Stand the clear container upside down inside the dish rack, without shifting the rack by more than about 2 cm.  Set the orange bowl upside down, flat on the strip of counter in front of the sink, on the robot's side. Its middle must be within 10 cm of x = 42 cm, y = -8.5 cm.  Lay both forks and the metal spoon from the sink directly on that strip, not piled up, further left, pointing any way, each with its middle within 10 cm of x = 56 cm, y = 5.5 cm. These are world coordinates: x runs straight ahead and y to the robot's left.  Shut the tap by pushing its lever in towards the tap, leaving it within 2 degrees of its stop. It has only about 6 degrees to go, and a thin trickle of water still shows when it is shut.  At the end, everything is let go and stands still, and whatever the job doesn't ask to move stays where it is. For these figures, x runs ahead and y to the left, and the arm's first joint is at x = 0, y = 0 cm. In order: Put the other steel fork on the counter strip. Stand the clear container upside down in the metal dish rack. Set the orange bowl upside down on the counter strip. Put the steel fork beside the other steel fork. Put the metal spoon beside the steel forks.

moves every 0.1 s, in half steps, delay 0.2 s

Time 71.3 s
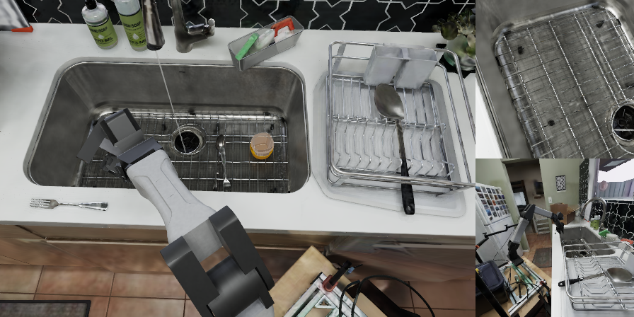C563 R448680333455582536542484589031

R568466524504530508500
R570468526504530508500
R576472528502534508500
R563470522504528508500
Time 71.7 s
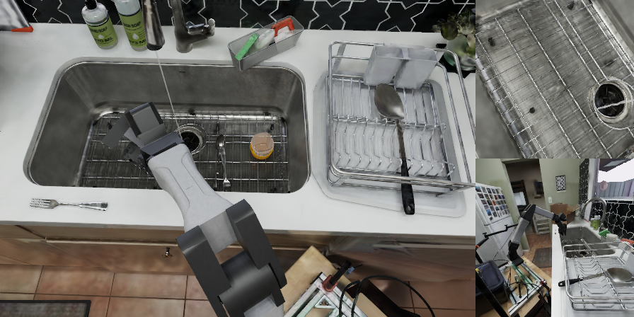C563 R458682338459582541554486583031

R565476522504530508500
R567484520502530508500
R573486524502532508500
R563484520502528506500
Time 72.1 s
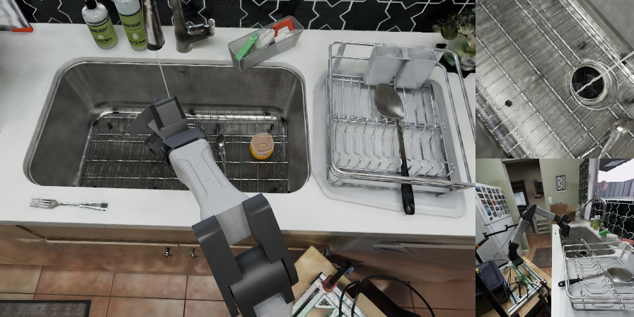C563 R469683343464581546566487574031

R567496518500528506500
R565510518500530506500
R571524520498532506500
R561528511496526504500
